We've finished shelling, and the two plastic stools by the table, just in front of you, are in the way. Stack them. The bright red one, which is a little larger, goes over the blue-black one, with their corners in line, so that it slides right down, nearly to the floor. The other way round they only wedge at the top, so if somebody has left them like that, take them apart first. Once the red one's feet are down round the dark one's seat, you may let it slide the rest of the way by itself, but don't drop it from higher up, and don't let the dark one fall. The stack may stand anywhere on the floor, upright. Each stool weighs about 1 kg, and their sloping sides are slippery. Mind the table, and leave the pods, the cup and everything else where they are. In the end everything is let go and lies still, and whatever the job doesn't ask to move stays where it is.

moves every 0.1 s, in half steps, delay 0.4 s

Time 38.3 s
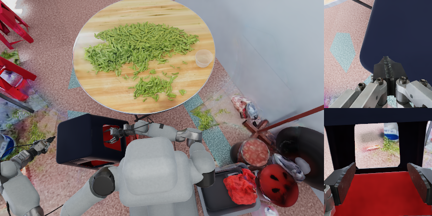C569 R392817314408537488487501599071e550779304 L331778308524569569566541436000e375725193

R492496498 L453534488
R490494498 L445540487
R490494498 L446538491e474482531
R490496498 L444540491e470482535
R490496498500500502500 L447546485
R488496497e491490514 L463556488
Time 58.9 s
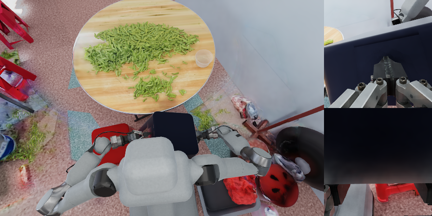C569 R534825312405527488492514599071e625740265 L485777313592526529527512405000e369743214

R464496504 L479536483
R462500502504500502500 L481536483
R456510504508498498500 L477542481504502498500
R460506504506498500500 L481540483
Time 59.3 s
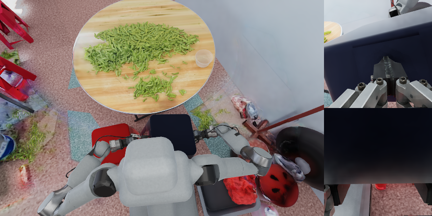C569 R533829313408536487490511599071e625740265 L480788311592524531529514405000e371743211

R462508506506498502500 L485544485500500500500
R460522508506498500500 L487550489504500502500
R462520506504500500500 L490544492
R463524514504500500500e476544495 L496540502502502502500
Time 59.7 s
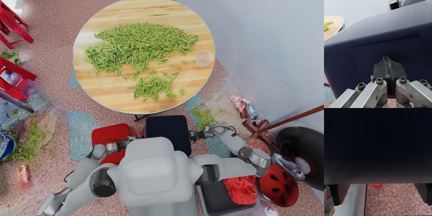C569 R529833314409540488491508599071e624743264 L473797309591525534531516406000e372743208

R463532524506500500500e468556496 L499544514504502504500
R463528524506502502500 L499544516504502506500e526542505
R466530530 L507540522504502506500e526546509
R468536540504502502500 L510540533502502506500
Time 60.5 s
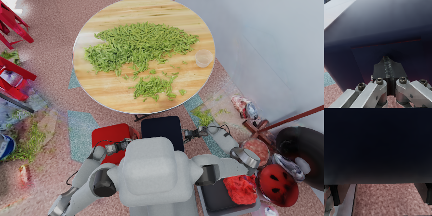C569 R522849322412547492491501600071e615757266 L463821314586535537532521407000e379754209

R500500500500500500500 L500500500500500500500
R500500500 L500500500500500500500
R498498496 L510508500
R492500498 L514500501
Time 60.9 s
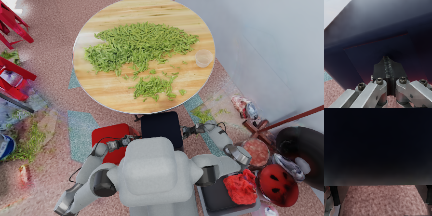C569 R519859329413549493492500600071e609764270 L461830320583541538531524408000e381759212

R492492494e502498498 L512496499
R492494496 L514494499
R492494496 L514494497
R486492493500496502500 L518492495
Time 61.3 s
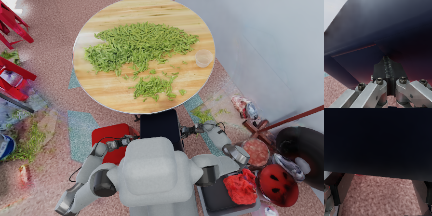C569 R520859329413549494493500600071e608765271 L459831320582542539532524408000e381760212

R482490491 L522490495500504496500
R480488491 L522490495502504496500
R480488491502496504500 L522490493502504496500
R480488491502496504500 L522490495500504496500
R480490491502496504500 L522490495
R480488491502496504500 L522490493
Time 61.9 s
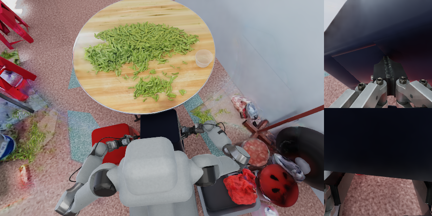C569 R520859329413550494493501600071e608765271 L459831321582542539532524408000e381760212

R480488491502496504500 L522490493502504496500
R480488491502496504500 L522490493502504496500
R480488491502496506500 L522490495
R480488491500496506500 L520490495
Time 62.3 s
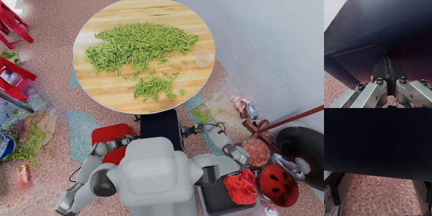C569 R520859329414550494493500600071e608765271 L459831321582542539531524408000e381760212

R480488491500496504500 L522490495
R480490493 L522490495
R480490495 L520490495
R480490495 L520490495
R480490495 L520490495
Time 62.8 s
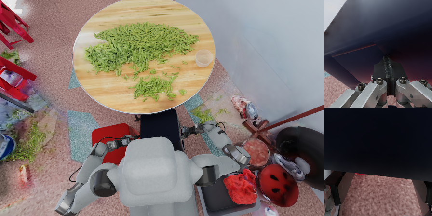C569 R520858329413549494493500600071e608765271 L459831321582542539531525408000e382760212

R482486501 L524482501
R484480507 L526472507500504496500
R483478513 L527464513502504494500
R485478517 L531456518504504492500
R489482517 L529456523506502492500
R491484520498498502500 L529456525506502494500
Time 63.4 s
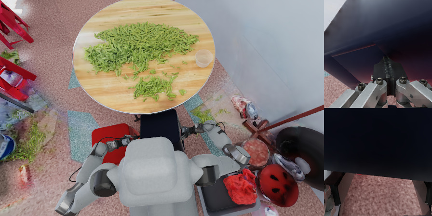C569 R520858329413550493492501600070e608764271 L460831321582543539532523408000e381760213

R491488520 L529462523504502494500
R491488518 L529464521504504494500
R489492513 L527468517504504494500
R488492505 L523470513504502494500
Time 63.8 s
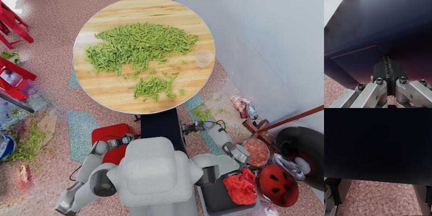C569 R520855333413549493492500600070e608764273 L461828323582542539531523408000e381760214

R488492507 L523474513504502494500
R490494508500498500500 L523474515504502494500
R489494511 L523474517504502494500
R488494509e490510504 L521476515504502494500
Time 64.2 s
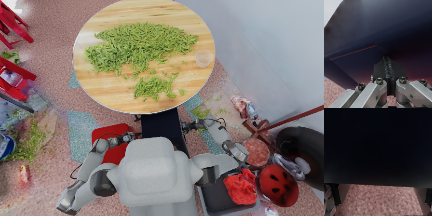C569 R521854337413549493492501600070e607765275 L463826325583542538531523408000e381761216

R488494501 L519478511504502494500
R486494497 L518478509504502496500
R486496491 L518478509
R486496491 L518478509504502496500
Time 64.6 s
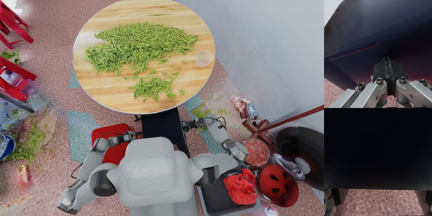C569 R521854339414550493492501600070e607765276 L464826326583541538531523408000e382762216

R486496491 L518478509504502494500
R486496491 L518476509504502494500
R486496491 L516476509504502496500
R486496491 L516476509504502496500
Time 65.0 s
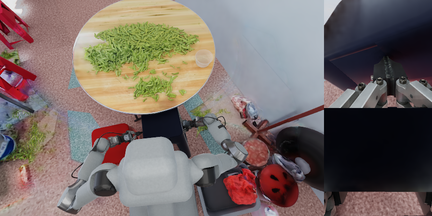C569 R521854340414550493492501600070e606766276 L464826327583541538531523408000e382762217

R486496491 L518476509504502496500
R482498505 L515478521504502496500
R477500519 L514478535504502494500
R472500531 L510478545506502494500
R468500530 L510480543504502496500
R463508526 L508486538504502500500
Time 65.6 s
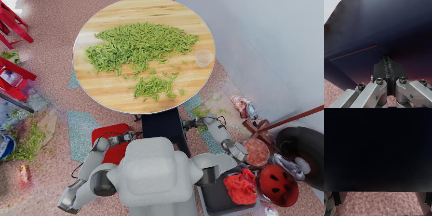C569 R521854341414550493492501600070e605766278 L464826327583541538531522407000e382763218

R467516528 L504492538504500504500
R461528520 L501504530504500506500
R457538514 L497514526506500508500
R452550504498500500500 L491528516506500508500
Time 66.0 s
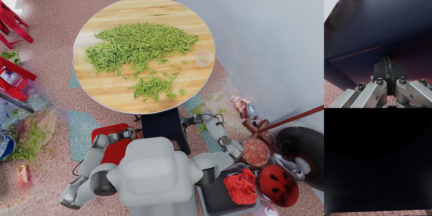C569 R518855347414550493492501600070e601768282 L463827333583542538531523408000e383765221

R448556495 L492536508504500508500
R462536492 L506516504
R462536492500498498500 L508516504504502502500
R456546496 L502526508506502506500
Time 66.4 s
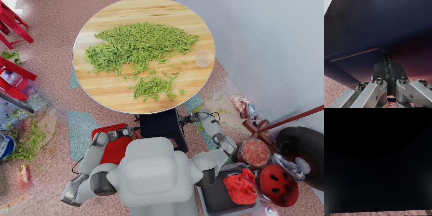C569 R512863351414550493492501600070e592772287 L456835338577550540531526408000e383767224

R458532492 L506516508506502502500
R468540490500498496500 L515518511506502502500
R474554495502498490500 L517530513506502506500
R472538491500496494500 L518516509
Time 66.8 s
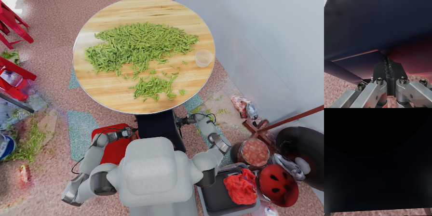C569 R506872351415552494493501600070e585776290 L451845336572557540529528408000e383767225

R478538491500496494500 L527514511506502500500
R482544497502496492500 L533520516508500502500
R480540495500496494500 L533516512506502502500
R482532495500496496500 L537506514504502500500
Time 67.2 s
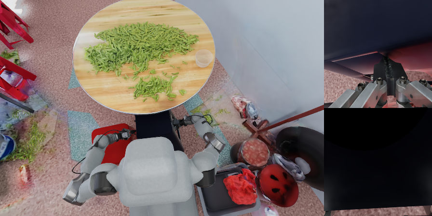C569 R505880350417556494493501600070e579778292 L447854336568562540528529408000e384769225

R482528499 L539500518506502498500
R482526499502498498500 L539498518506502498500
R482520497 L539492516506502496500
R480514497500496498500 L541486520506502496500
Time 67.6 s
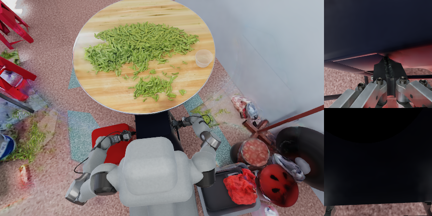C569 R505890350421561493492500600070e573779296 L446863335562567541526531409000e387771226

R478510497 L539484520506504496500
R478510499 L541484520506504496500
R478510499502498500500 L541484520506502494500
R480512497e453496522 L541486518506502494500
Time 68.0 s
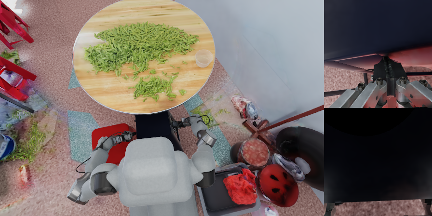C569 R506894350423563494492500600070e567779299 L446868335559569542526532409000e388772226

R478506495e451494524 L543480518506504494500
R478502497 L541476518506504494500
R476496499 L541470522506504492500
R476496499 L541468522506504490500
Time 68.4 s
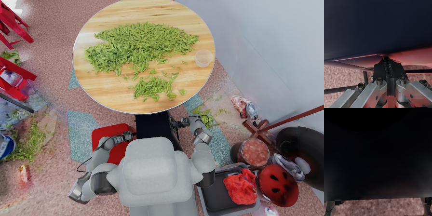C569 R507898350424564494492499600070e561778303 L446871335557571542526533409000e389773227

R476496497 L541468520506504490500
R474494497 L541470518506502490500
R474494499 L541470518506502492500
R474494497 L541470518506504492500
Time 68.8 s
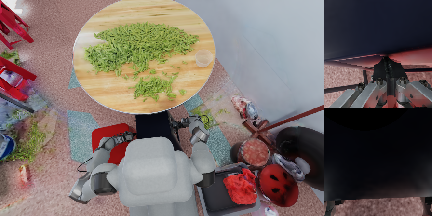C569 R507898350424565494492500600070e557777305 L446872335556571541525533409000e389773227

R474494497 L541470518506504492500
R474494497 L541470516506504490500
R474494497 L541470516506504490500
R476502495498494496500 L535480516504504490500
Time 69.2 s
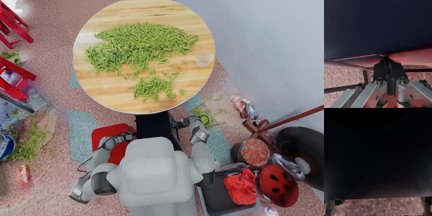C569 R507898350424565494492500600070e557777305 L446872336556571542526533409000e389773227

R476508495496494490500 L531490516503504488500
R478508493500494490500e552510468 L533492512503504488500
R481506485502496492500e548510466 L540494504502504490500
R488512467502496496500 L549500484502504494500
R494512462504496500500 L557498475502504498500
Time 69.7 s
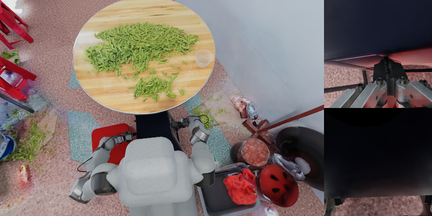C569 R507900350426567492491502600070e558777304 L445873335557571541526532409000e390773227

R500500500500500500500 L500500500500500500500
R500500500500500500500 L500500500500500500500
R495494522 L500494510
R506500508 L506490508
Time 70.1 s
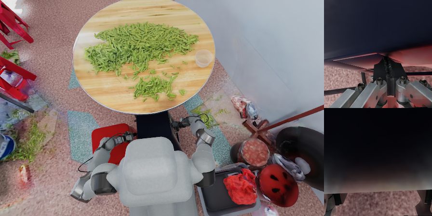C569 R511901350431572493491501600070e566778301 L447874334558570541526532409000e391774228

R508504496 L510490506
R506504498 L508492504
R506502498 L508492504
R506502498 L508492504
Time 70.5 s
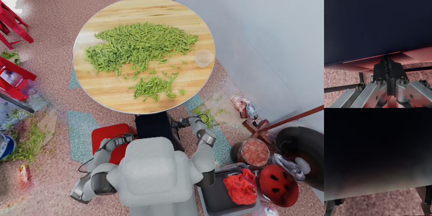C569 R510901350431572494491500600070e568778299 L447876333557571541526532409000e391774227

R504502500 L506494504
L506496502
L504496502
L502496502
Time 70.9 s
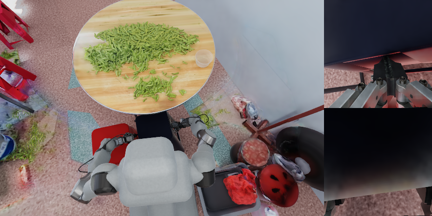C569 R510902349431572494491500600070e568778299 L447875333557571541526532409000e391774227

hold
hold
hold
R506504490502500498500 L512502491
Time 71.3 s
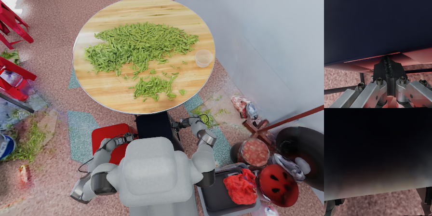C569 R511902349431572494491500600070e569779299 L448875333557571541526532409000e391774227

R511510479506500498500 L523504479500502502500
R518516465506498498500 L530510465500504504500
R522522457506498498500 L534512462498502504500
R524522463506498498500 L534514464498502506500
R524522463506498498500 L536514466500502506500
R524522465506498498500 L536514466500500506500
R524520463506498498500 L536514462498500506500
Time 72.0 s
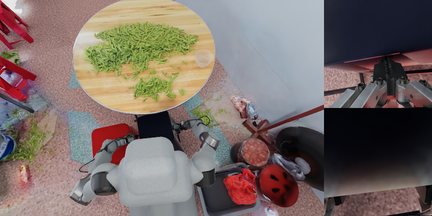C569 R515905346433574498492495600070e574779294 L451876330556572541524533409000e391774224

R528518467 L538512470496502506500
R529516471502500498500 L537510476496502506500
R531516485 L521508487496500506500
R529512487498500496500 L504508492496500506500
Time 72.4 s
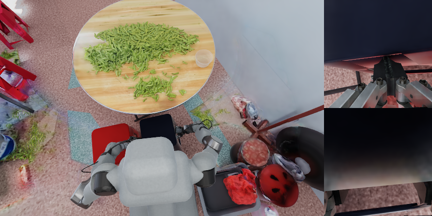C569 R521909341434575501491491599070e578780290 L456878325552575541522535409000e393774221

R536508496 L494504496
R542500504 L486502497
R560494507 L482486497
R570488507 L478470497
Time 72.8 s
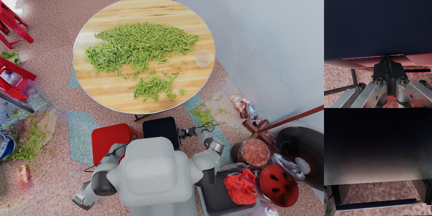C569 R526912337436576502491490599070e580780287 L461879322549578539520533408000e394774220

R580476510 L478446495
R588466506 L478430493
R568444503 L478426495
R546430496 L480430495
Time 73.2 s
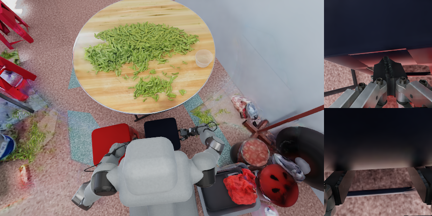C569 R532911338435576501491490599070e581778288 L461876322549578538520533408000e393773219

R520454495 L484462495
R506486492 L488492495
R503504488 L486510493
R509506488 L486510493
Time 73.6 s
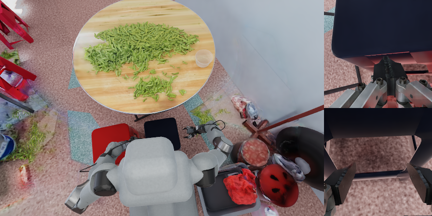C569 R546901341436577502492490599070e591774286 L459862321549578538520533408000e388768216

R511506489 L488508497
R513506489 L492504500
R512506493 L496504500
R510504496
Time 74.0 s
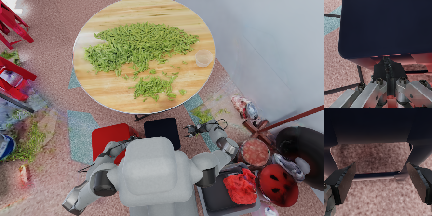C569 R546897341436576502491490599070e597770284 L458858321549578539520533408000e386766215

R506502498
hold
hold
hold
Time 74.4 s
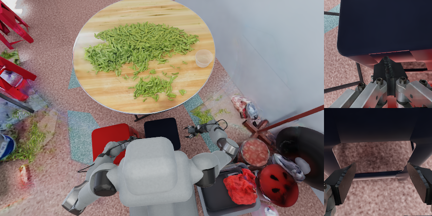C569 R547897340436577502491490599070e597770283 L457859321548579538520533408000e386766215

hold
R494474500500500498520 L470500495498498502540
R488446499500500498520 L441502487494498504540
R478426501502496502515 L423504482492498506540
R476450501 L448504489496500504540
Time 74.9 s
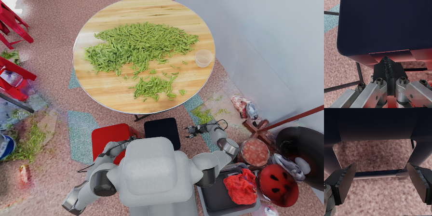C569 R547897340436577502491490599070e598770283 L457859321548579538520533408000e386765215

R474454501 L451504488496500502531
R474448497502498500500 L439504483494498502519
R472436501 L419508484492498506506
R474454501 L449504487494500504500
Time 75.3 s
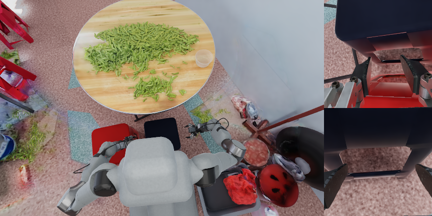C569 R547888340438578501491491599089e606764280 L447859319546581536520530407044e382761215

R468462498502498500500 L448504489496498504500
R464460496 L441504483494498504500
R456450498 L421506482492498506500
R468466500 L448502489
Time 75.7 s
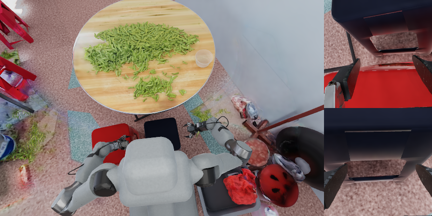C569 R543879339438578501489490599090e611759277 L435860316544584533520527406069e378756214

R462474498502498500500e501502488 L448504489496500504500
R450476496 L441504483494500504500
R432470493504500502500 L421506482492498506500
R450480494 L447504487494498504500
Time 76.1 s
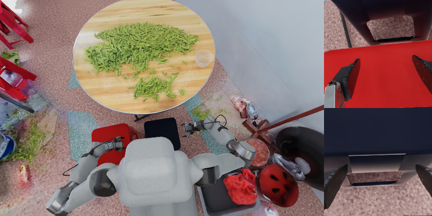C569 R537872339439579501489490599090e614756276 L424861314541586530520523405069e374752215

R446486491502498500500 L448504489496500504500
R436490493 L441502485494500502500
R414484490504498502500 L421504482492498504500
R442488493 L444504489496498504500
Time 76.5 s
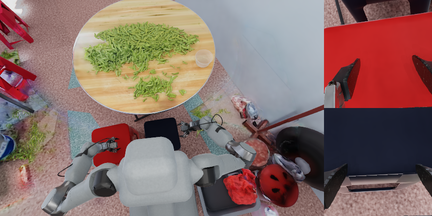C569 R529868338439580502489489599090e614757274 L412862311539588527520520404069e371747215

R442492491 L450504490496498504500
R434500491502502498500 L447502485494500504500
R413496486 L429504484492498506500
R438494489504498502500 L452502494
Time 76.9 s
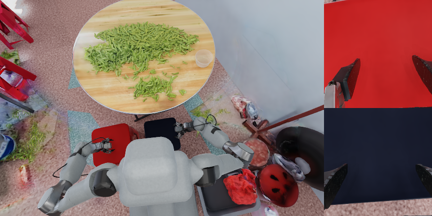C569 R518866336440580503488487599090e612759274 L401862309537590523520517403069e368744217

R442496491504500500500e476528495 L454500498498500502500
R436502493e468534496 L448496499498500502500
R411496484502500502500 L432498499496498506500
R444498491 L456496504
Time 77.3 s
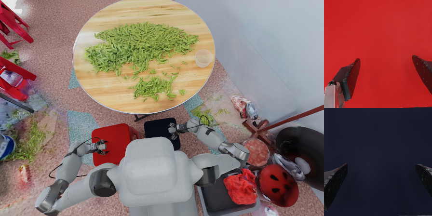C569 R506866334441581505489486598090e608764275 L390864305535592519520512403069e367741218

R444498491502500500500 L460496504498498502500
R436502495504502496500 L452496500498500502500
R413498486 L438498499496500504500
R438494489502500500500 L458498502
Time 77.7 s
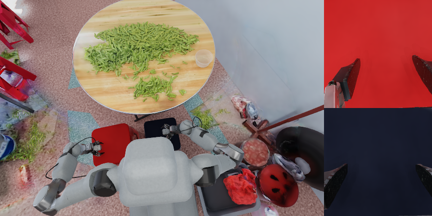C569 R494867331442581506489485598090e601770275 L379864302532593516521509403069e365740220

R446496493502502498500 L460498504498498502500
R436500491502502496500 L454498500498498502500
R413498484502502498500 L442498499496498504500
R442498489e458526496 L462498502
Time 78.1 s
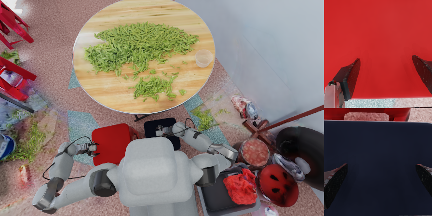C569 R483867330444583508490484598090e596775276 L371865300531594513520507402069e365739221

R446498489502502498500e456526494 L464498504
R440500489502504494500 L456500500498500502500
R421494482502502496500 L446500497496500504500
R445496487 L464498504
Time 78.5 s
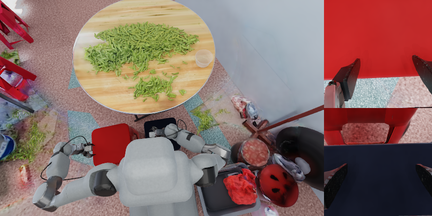C569 R471868328447584510491482598090e587779277 L363865299530595510521504402069e364740223

R458498494500502498500 L472498505500498502500
R462500496500502496500e456520490 L474498503498498502500
R456496494502502498500e453520486 L476498503
R464498492500502498500 L482498507
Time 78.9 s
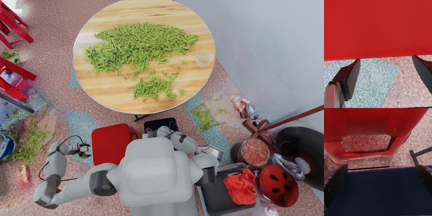C569 R460868325450586512492482598090e578784276 L355865297528596508521502402069e364740226

R476502495 L486500505
R478498497500500498500 L488498505500500500500
R482498499e475510485 L490498506
R480496499502502500500e473512481 L492498508
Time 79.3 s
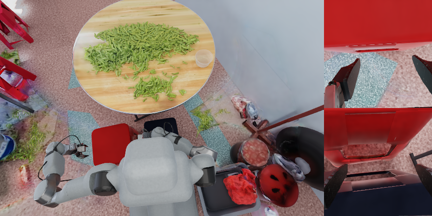C569 R453868324452587513493481598090e571787275 L349865296527596507522501402069e364741227

R478496495 L492498508500500502500
R482498495500502498500 L492498506
R486498499 L496498508
R490498500 L498498508
